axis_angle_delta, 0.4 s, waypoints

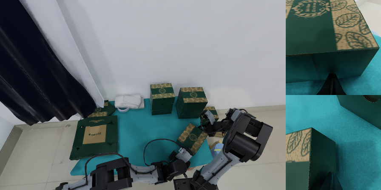R 284 -405 55, 30 65 -70, 63 -68 -36, 0. L 161 -301 21, 58 -72 -38, -78 -63 0, 0. Camera -46 -63 833, 62 -2 -78, -7 -100 -3

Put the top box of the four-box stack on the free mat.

right position: -2.8 -1.1 -1.8; rotation: -0.39 0.91 -0.16 5.6
left position: 3.4 1.4 0.0; rotation: -0.02 -0.21 0.98 5.6
